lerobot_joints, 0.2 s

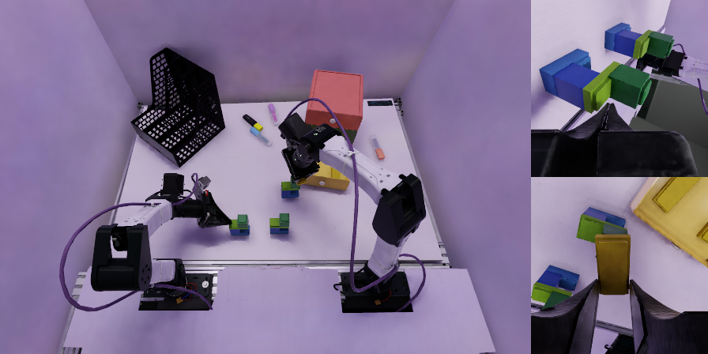R joints 37 102 93 -61 6 14, 303 -83 148, 33 13 -94, 39 -92 1, 30. L joints -1 75 29 -25 61 -23, 181 148 86, 16 -87 -46, 10 -45 89, 0. Camera -185 8 952, 52 2 -86, 0 -100 -2
{"right_j1.pos": 37.2, "right_j2.pos": 101.7, "right_j3.pos": 92.5, "right_j4.pos": -60.9, "right_j5.pos": 5.8, "right_j6.pos": 13.6, "right_grip.pos": 37, "left_j1.pos": -0.6, "left_j2.pos": 74.9, "left_j3.pos": 29.1, "left_j4.pos": -24.6, "left_j5.pos": 61.0, "left_j6.pos": -23.3, "left_grip.pos": 0}

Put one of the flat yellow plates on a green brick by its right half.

{"right_j1.pos": 43.1, "right_j2.pos": 101.3, "right_j3.pos": 96.0, "right_j4.pos": -61.4, "right_j5.pos": 2.5, "right_j6.pos": 6.1, "right_grip.pos": 20, "left_j1.pos": -0.6, "left_j2.pos": 74.9, "left_j3.pos": 29.1, "left_j4.pos": -24.6, "left_j5.pos": 61.0, "left_j6.pos": -23.3, "left_grip.pos": 0}
